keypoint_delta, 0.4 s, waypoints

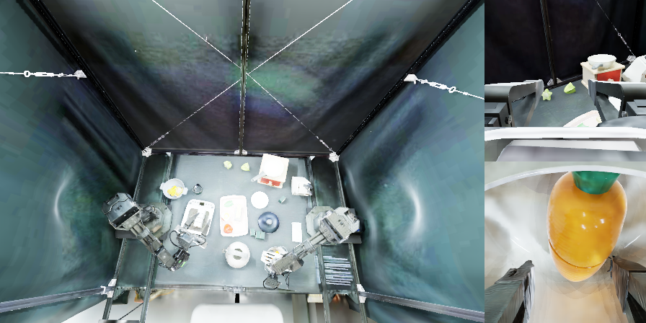R 208 1202 56, 15 96 22, -94 7 35, 39. L -151 994 199, 50 0 87, 86 9 -49, 50. Camera 1238, 2 90 44, 100 -2 0

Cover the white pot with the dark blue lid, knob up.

R491432505503500500494501502 L500500500504500498496499502
